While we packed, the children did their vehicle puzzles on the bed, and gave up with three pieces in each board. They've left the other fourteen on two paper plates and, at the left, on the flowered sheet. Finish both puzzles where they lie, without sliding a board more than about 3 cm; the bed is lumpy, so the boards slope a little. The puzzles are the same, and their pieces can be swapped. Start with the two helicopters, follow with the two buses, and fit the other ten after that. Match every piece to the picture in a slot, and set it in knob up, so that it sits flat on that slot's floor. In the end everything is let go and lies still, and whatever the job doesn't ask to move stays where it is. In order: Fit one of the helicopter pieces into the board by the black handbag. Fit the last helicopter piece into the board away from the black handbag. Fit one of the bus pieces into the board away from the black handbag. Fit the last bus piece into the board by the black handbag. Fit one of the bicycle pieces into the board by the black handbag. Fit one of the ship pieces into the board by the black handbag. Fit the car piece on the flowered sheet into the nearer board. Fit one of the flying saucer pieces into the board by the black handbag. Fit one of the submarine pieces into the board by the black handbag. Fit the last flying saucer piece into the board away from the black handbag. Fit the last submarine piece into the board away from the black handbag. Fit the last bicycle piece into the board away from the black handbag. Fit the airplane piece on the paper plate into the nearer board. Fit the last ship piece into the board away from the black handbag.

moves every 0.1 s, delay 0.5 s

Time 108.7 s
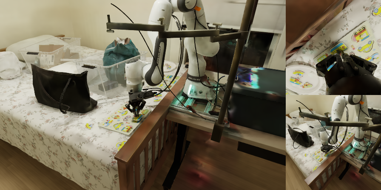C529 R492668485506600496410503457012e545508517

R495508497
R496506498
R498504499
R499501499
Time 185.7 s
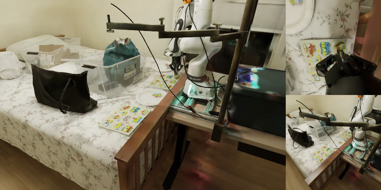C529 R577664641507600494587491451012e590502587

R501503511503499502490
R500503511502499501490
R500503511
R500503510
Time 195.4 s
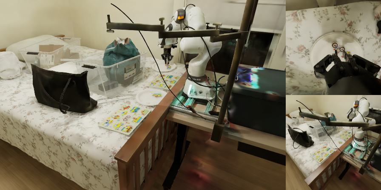C529 R565667719506600503580497440028e586540617

R501501506
R501501504
R501501502
hold
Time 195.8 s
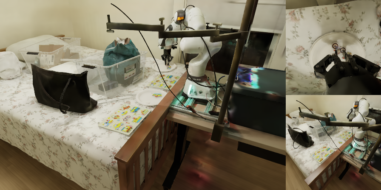C529 R565669719505600502580497440028e586542618

hold
hold
hold
hold
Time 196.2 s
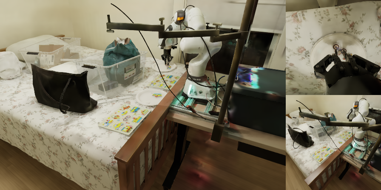C529 R565669720505600505580499440028e585542618

hold
R500499499499501500472
R500499498499500500472
R500499498499500500474
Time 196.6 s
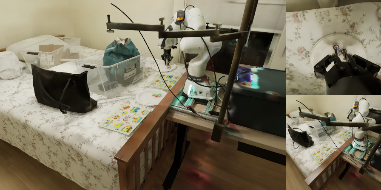C529 R566669721506600505580499440028e585542618

R500499498499500500483
R500496498499500500488
R500493498499500500488
R500486498499500500488
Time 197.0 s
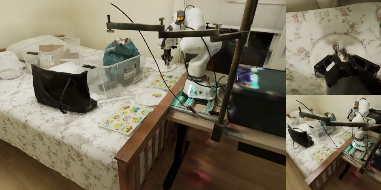C529 R566669721506600505580499440022e585542618

R500478497
R499473490499502500490
R498471481498504500490
R494477461498508500490
R492483443497512500490
R488488423498517500490
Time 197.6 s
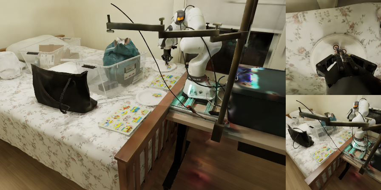C529 R566668721506600506580499440012e585541618

R487490410499520500490
R488490399500522500490
R489488394500523500490
R491487391500524500490
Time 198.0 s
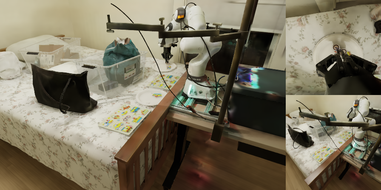C529 R565663718506600506577499436012e585536615

R491485391500525500490
R491485393501526501490
R491485394501526501490
R491486397501526501490
